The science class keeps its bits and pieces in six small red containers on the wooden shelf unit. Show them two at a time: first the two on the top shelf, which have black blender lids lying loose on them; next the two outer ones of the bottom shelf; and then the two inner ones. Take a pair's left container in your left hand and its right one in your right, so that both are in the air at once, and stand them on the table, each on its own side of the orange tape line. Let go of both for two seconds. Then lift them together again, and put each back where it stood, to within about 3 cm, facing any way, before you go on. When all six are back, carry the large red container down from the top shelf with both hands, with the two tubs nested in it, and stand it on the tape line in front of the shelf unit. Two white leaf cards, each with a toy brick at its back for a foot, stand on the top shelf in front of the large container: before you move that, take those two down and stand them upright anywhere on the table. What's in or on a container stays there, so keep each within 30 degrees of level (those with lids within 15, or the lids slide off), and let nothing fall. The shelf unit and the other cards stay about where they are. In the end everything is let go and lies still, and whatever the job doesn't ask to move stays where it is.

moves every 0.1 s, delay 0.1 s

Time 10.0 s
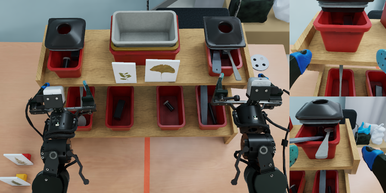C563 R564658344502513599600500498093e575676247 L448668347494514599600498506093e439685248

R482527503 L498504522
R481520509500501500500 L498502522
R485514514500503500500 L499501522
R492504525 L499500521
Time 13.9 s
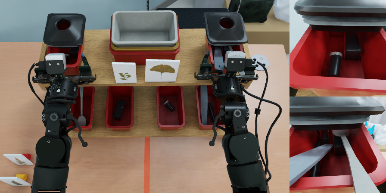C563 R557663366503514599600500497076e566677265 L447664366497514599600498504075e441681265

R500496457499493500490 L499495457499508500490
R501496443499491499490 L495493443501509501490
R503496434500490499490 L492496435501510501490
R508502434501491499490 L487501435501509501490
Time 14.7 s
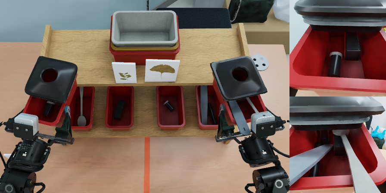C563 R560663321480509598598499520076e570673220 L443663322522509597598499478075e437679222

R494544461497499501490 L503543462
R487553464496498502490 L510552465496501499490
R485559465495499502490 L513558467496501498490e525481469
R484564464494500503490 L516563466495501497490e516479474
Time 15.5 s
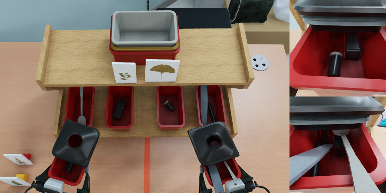C563 R549704293477512597597497524076e550670203 L453704296524510596597500476075e454672203

R501573482496507502490 L505574480495494499490
R508571492497510502490 L499572491496491498490
R513569498497512502490 L496567498498489498490
R510559500497509501490 L497558500498491499490
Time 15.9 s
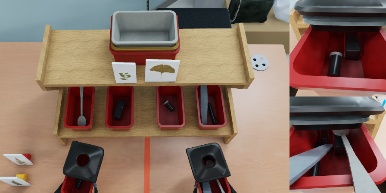C563 R552728290486512598599499514076e549677210 L452728292516513598599500484075e454678210

R505551499497505501490 L500551499498495499490
R501536498498502501490 L501536497498498499490e496516534
R499527497497501500490 L502526496497499499490
R498514496 L500513496
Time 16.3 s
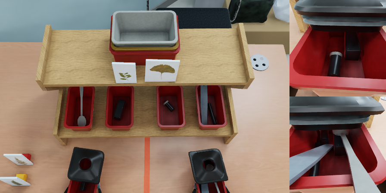C563 R554744291492512599600499508076e548686226 L452744293509513599600499491075e455687224

R498508496 L500506497
R498504496 L500502497
R498503497 L500502497
R498503497 L500502497
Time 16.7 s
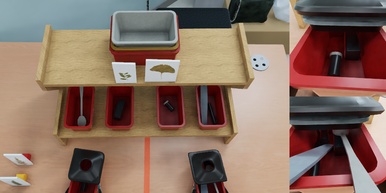C563 R554746290493513599600499508076e548687230 L452746292509514599600499491075e455688227

R498503496 L501502496
R499502497 L501501497
R500501498 L500501498
R500501498 L500501498
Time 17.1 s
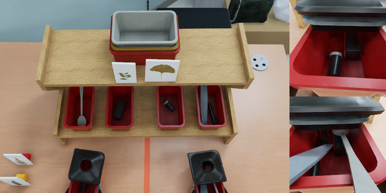C563 R553746290492514599600499508076e548687230 L452746292509514599600499491075e455688227

hold
R500501497499500500518 L500500499499500500519
R500501496500500500518 L500500499500500500519
R500501497499500500513 L500501499500500500514
R499505497497500500500 L500504499
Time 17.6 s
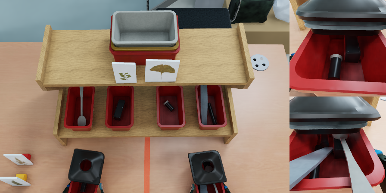C563 R554745290493512599600499507092e548687229 L452746292509513599600499491091e455688227

R500504498 L501502501
R500505497
R500505498
R500504498
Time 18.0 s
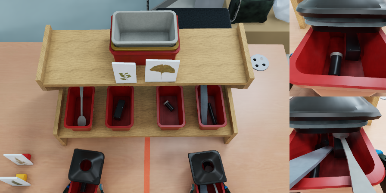C563 R554745290493512599600499508092e548687229 L452746292509513599600499491091e455688227

R500502499
R500502499
hold
hold
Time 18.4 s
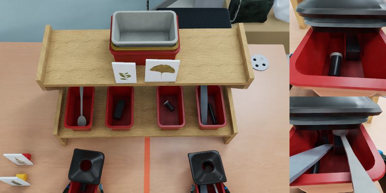C563 R554746289493514599600499507092e548687229 L452746292509513599600499491091e455688227

hold
hold
hold
hold
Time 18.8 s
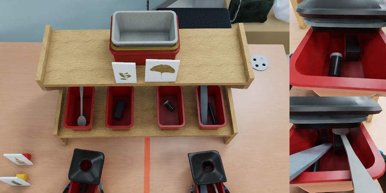C563 R554746289493514599600499507092e548687229 L452746292509513599600499491091e455688227

hold
hold
hold
hold
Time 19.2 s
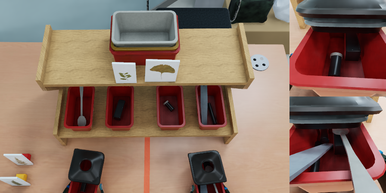C563 R554746289493514599600499507092e548687229 L452746292509513599600499491091e455688227

hold
hold
hold
hold
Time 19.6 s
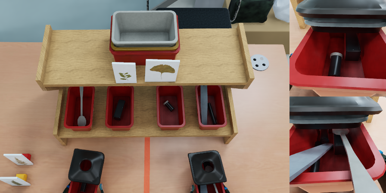C563 R554746289493514599600499507092e548687229 L452746292509513599600499491091e455688227

R500500500500500500460 L500500500500500500460
R500500500500500500460 L500500500500500500460
R500500500500500500473 L500500500500500500473
R500500500500500500475 L500500500500500500476
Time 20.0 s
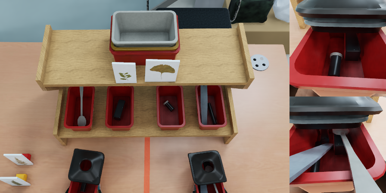C563 R554746289493514599600499507076e548687229 L452746292509513599600499491075e455688227

R500500500500500500475 L500500500500500500476
R500500500500500500475 L500500500500500500476
R500495500 L500495500
R500490500 L500490500
R500486500 L499485499
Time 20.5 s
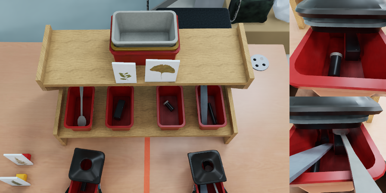C563 R553746289492515599600499508076e548687227 L452746292510514598600499490075e455687226

R500483500 L498483499
R501485502503501501490 L498486501
R501490503503501501490 L498492502
R501494502 L498495501
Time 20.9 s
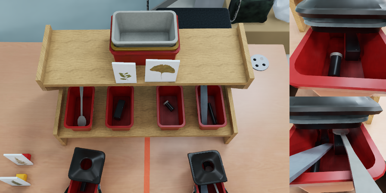C563 R553743288492517598600499508076e548684221 L452743292510515598599499490075e455685221

R501495502 L498496501
R501495502 L498496501
R501495502 L498496500
R500495502 L499496500
R500497501 L500497500
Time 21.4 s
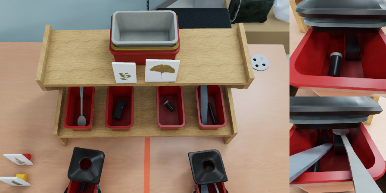C563 R553742289492516598600500508076e548684221 L452742292510515598600499490075e455685221

L500498501
hold
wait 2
R499494499500499500490 L501494500500501500490
R497488499500498500490 L501487499500502500490
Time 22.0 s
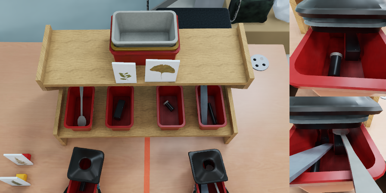C563 R553741289492515599600500508076e548683218 L452741292510514599600499490075e454684218

R493471499500495500490 L503472498500505500490
R490458499501493500490 L504459498500507500490
R489441501503491499490 L502443500501509501490
R490434503501490499490 L502434503501509501490
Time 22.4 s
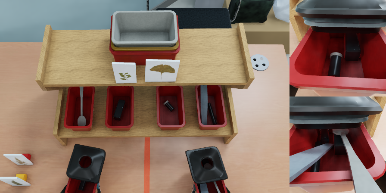C563 R550730288486516598599501514076e548677210 L454730291516515597599497484075e453678210

R496429512503492499490e516468474 L498430511503508501490e479468477
R501430519503495499490e517474484 L495431518503506501490e479474486
R507434527503497499490 L490435525502503501490
R511436532503499500490 L488437529503501501490
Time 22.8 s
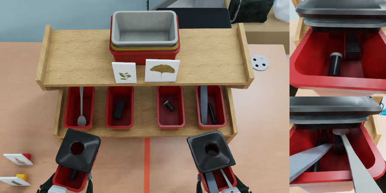C563 R551704293479515597598501521076e554666201 L451704296523514596597496477075e446668202

R515438535503500499490 L486440531503501502490
R515438535504500498490 L486441532503500502490
R514440535505500498490 L487442532504500502490
R514443534504501498490 L488444531504500501490
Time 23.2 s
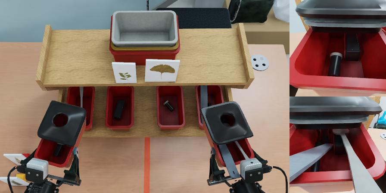C563 R557681306480514597598503520076e561666204 L445681308522513597598496478075e439667205

R509451537503502498490 L492453535503499502490
R505458541503502498490 L497460540502498503490
R497470547501503498490 L506472546500497502490
R493481552500504498490 L512481549500496502490
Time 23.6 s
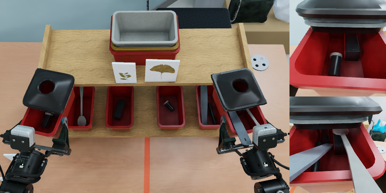C563 R561663325485512598599501515076e573671223 L442663326517511598599497483075e426670223

R490490557499506499490 L514491555498494501490
R490493562499508499490 L512494561498491502490
R494494565500512499490 L508497565499488502490
R498495567501514499490 L504498567500485501490
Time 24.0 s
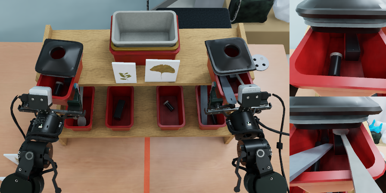C563 R557662348496515599600501504076e576674249 L447662349505515599600498495075e423673249

R500499556500513499490 L501501556500485501490
R501501544500511499490 L500503543500487501490
R502508525500507499490 L498510525500492501490
R503513512501504500490 L498515512500497501490
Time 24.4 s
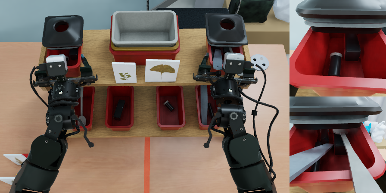C563 R556664365509515598600500491076e568675266 L447664365489515598599497511075e432675267

R503515504 L497516504e511509497
R503515501 L498516501e511510495
R502508501500501498518 L497510500500499500518
R502505501499501499518 L496505500499498500518
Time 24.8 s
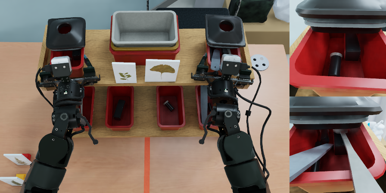C563 R557668367511513599599501488079e566677267 L448668367488513598599498512078e436678267

R501503500498500499513 L497503501499499501514
R501505500 L498504501
R502504500 L498505500
R501504500 L498505500
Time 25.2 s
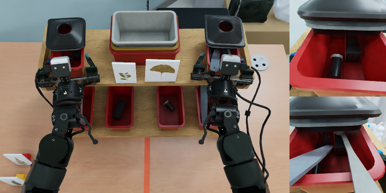C563 R556668367511512599599501489092e566677266 L447668367488512599599498512091e436678267

R501504500 L498503500
R501503500 L499503500
R501502500
hold
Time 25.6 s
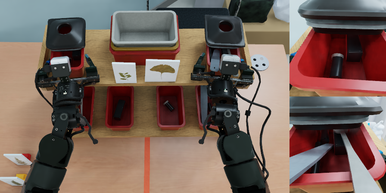C563 R556669367511514598599500489092e566677267 L447668367488513598599498513091e436678267

hold
hold
R499500492 L501500492
R498500485 L502500485
R496500470 L504499470
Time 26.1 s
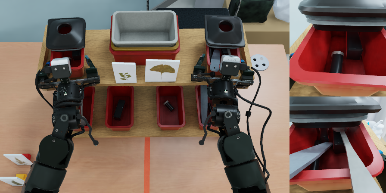C563 R556669365511515598599500489092e567677263 L448669365488514598599498513091e435679264

R495500459 L504498459
R493498450 L507497451e497511460
R491496446e503508454 L508495447e502511456
R492500450e497508454 L507499451
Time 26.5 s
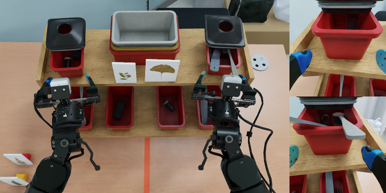C563 R555668346512514598599498488092e570679250 L449668347487514598599500513091e433681251

R494505456 L507503457500501498500
R497523466498499501500 L503521467498502499500e510503457
R500536474497498501500 L499534475497503500500e515502457
R502553478494497501500e486500462 L496553478494502498500
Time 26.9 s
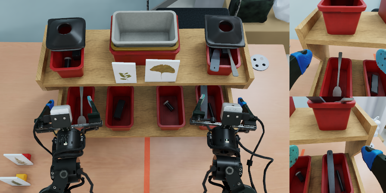C563 R553673334510514598599499490092e569680236 L451673334490514598599499511091e435683236

R505562479494497501500e484500466 L495560480494502499500
R506567478493498502500 L495566479493502499500
R507567478493499501500 L495565479494503499500
R505562479493498501500 L495562480493503499500
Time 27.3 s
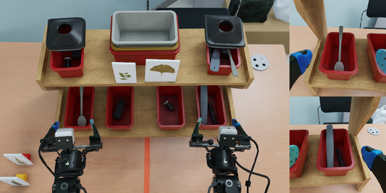C563 R555698325506520598600499495092e565679224 L449699325495521598600499506091e438681223

R503560479493498501500 L495559481493502499500
R503543485495499500500 L498542486496501499500
R501529489496499500500 L499529490497501499500
R500512495 L501512496
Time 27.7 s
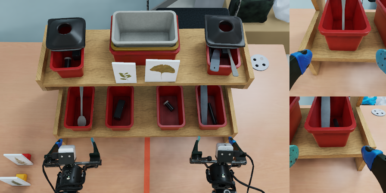C563 R556715320503527596600499497092e563679222 L447715320497526596600499504091e440681221

R499505498 L501504498
R499500499
hold
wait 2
R499503507 L501503507
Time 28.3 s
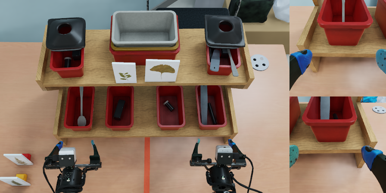C563 R557717319503528596600499497092e563680222 L447717320497527596600499503091e440681221

R500506513 L500506514
R501509525 L499509526
R501512534 L499511534
R501509536 L499508536
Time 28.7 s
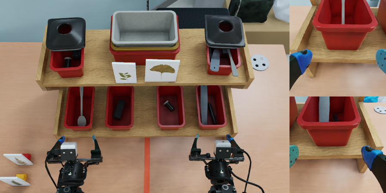C563 R557720326502527596600500498092e562682228 L447720326498527596600498503091e441684227

R501505533 L499505533
R501503526 L499503526
R501502520 L500502521
R501502510500500500460 L500501512499500501460
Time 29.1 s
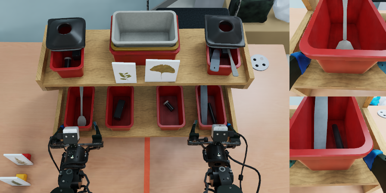C563 R557721338502527596600500498092e560685239 L447722338497526596600498504091e443687238

R500501504500500500460 L500500505500500501460
R500502500499500500473 L500500501500500501473
R500502500499500500476 L500501500500500500477
R500502500499500500476 L500500501500500500477
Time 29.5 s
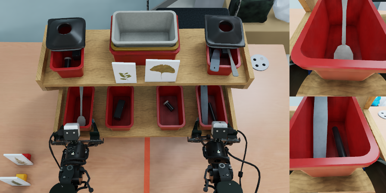C563 R557722339502527596600500498075e560686241 L447722340497527596600498503074e443687240

R500501500499500500476 L499501500499500500477
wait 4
R500494500 L499493500
R500486500 L500485500
R500481492 L500480493
R500478485503500500490 L498478485
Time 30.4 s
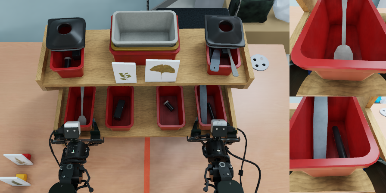C563 R556720339502531595600500498075e560685239 L448720339498530595600498503074e442687238

R502483467504500500490 L498485467
R502488453504500500490 L499491452
R502494441 L500496441502501501490
R501493439 L499495438
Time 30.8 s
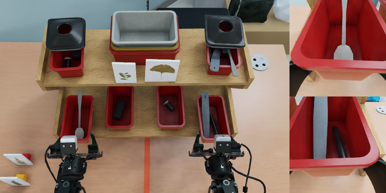C563 R556717323501530595600500499075e563680225 L448717324498529596600498503074e440682225

R502493438503501500490 L499495437
R502494437 L499496437
R501498446 L501500447
R498502455 L503504456501501500490
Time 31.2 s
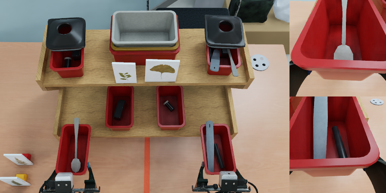C563 R556718295502530595600500498075e562670208 L448718296498529596600499502074e440671207

R493516473 L509518472
R489530485 L514532482
R483544495 L521546493500501499490
R481550501503499500490 L523552500
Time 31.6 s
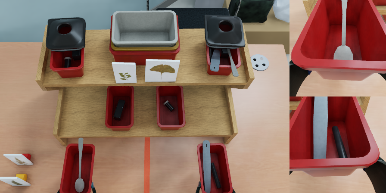C563 R553727287502530595600500498075e558669206 L451727288499529596600499501074e444670205

R485548503 L518549502
R492541504 L512542501
R497527504 L505528502
R500516503 L503518502
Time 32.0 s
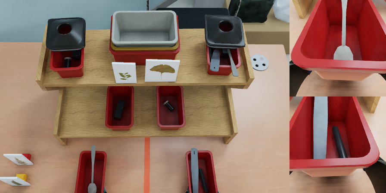C563 R548747287501530595600500499075e551681217 L457747288499530595600499501074e451682216

R501505502 L501506502
L501502500
hold
hold
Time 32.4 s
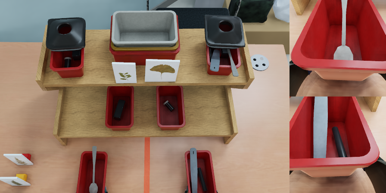C563 R548748288501526596600500499075e550684220 L457748289499527596600499501074e453684219

hold
hold
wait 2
R500501500499500500519 L501500500500501500520
R500501500499500500519 L501500500500501500520
